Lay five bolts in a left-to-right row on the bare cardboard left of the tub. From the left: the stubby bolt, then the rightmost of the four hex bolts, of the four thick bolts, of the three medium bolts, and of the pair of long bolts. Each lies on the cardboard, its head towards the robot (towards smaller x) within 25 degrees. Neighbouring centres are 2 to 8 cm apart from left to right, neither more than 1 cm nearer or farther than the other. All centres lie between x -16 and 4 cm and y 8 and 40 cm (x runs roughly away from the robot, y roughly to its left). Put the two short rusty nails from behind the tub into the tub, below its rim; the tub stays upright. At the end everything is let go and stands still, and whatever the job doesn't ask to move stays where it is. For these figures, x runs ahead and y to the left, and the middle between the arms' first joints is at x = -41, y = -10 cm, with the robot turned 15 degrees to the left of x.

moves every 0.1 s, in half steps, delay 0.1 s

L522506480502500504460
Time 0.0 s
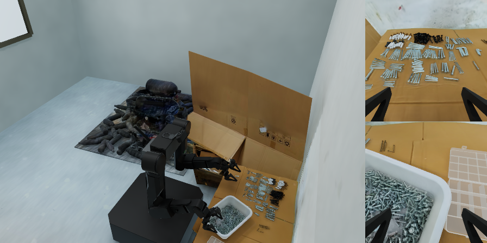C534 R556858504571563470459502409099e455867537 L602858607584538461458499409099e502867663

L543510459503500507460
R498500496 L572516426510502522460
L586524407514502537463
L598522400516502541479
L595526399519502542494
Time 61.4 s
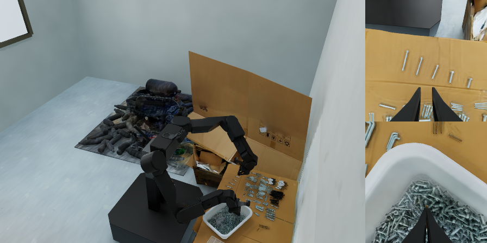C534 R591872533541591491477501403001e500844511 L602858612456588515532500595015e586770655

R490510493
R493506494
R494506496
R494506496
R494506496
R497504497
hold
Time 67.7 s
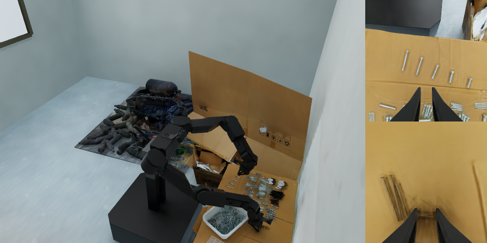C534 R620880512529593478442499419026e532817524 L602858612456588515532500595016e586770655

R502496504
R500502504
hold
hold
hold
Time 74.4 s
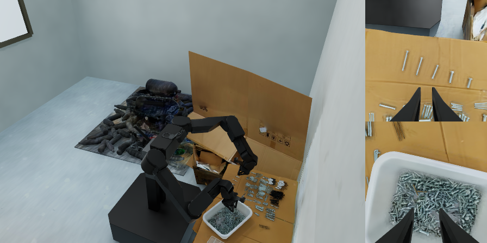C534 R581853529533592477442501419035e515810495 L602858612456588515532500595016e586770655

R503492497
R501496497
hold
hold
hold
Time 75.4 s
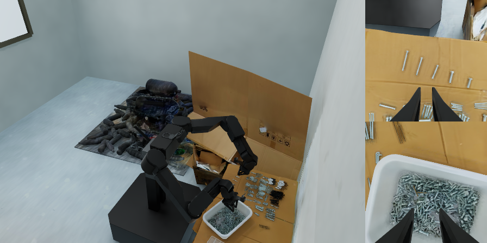C534 R581852528534591477442500419035e515809495 L602858612456588515532500595016e586770655

hold
hold
hold
hold
hold
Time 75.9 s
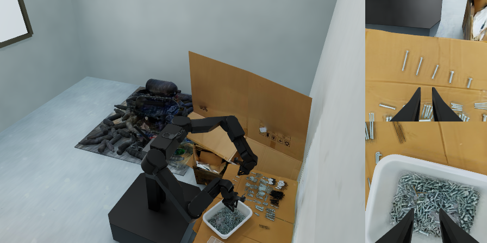C534 R581852528534591477442500419035e515809495 L602858612456588515532500595016e586770655

done
